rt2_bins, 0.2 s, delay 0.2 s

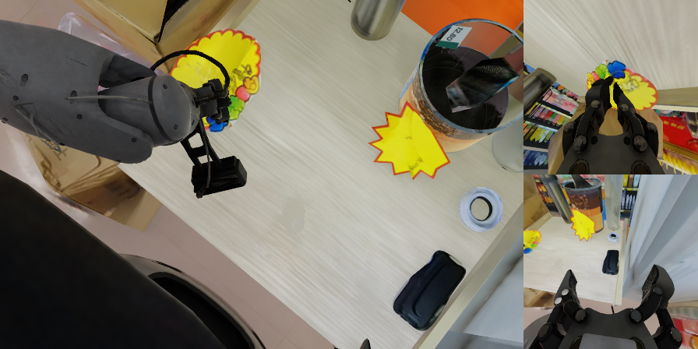R 252 -244 143, 96 14 -26, 15 -99 2, 121. L 367 178 32, 40 -2 -91, -72 61 -33, 0. Camera 210 -40 1023, 12 10 -99, 63 -78 0

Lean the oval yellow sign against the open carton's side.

0 128 128 128 128 128 128 0 137 127 142 138 132 154 255
